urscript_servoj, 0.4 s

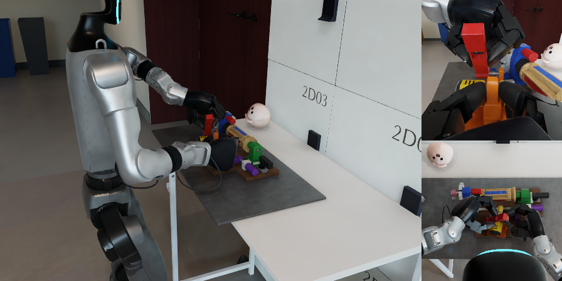R joints -8 -26 37 -2 27 8 -24, 288 -4 83, 16 99 -4, 99 -16 2, 11, tips -14 77 124, -14 97 123, -50 44 59. L joints -49 58 -75 -17 -40 19 31, 279 33 107, -15 -79 -59, 96 -26 9, 17, tips 8 71 122, 10 95 128, 46 41 54. Camera -90 -920 514, 34 85 -40, 93 -37 1
servoj([-0.1377, -0.4612, 0.6496, -0.0304, 0.4693, 0.1384, -0.4135]) # right
rq_move(226) # right
set_thumb([-0.014, 0.077, 0.124]) # right
set_index([-0.014, 0.097, 0.123]) # right
set_middle([-0.050, 0.044, 0.059]) # right
servoj([-0.8467, 1.0059, -1.3163, -0.3029, -0.6961, 0.3389, 0.5357]) # left
rq_move(209) # left
set_thumb([0.008, 0.071, 0.122]) # left
set_index([0.010, 0.095, 0.128]) # left
set_middle([0.046, 0.041, 0.054]) # left

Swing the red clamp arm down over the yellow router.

servoj([-0.1381, -0.4602, 0.6502, -0.0311, 0.4693, 0.1394, -0.4097]) # right
rq_move(255) # right
set_middle([-0.050, 0.044, 0.058]) # right
servoj([-0.8635, 0.9889, -1.3118, -0.2666, -0.6978, 0.3381, 0.5139]) # left
rq_move(255) # left
set_index([0.010, 0.096, 0.128]) # left
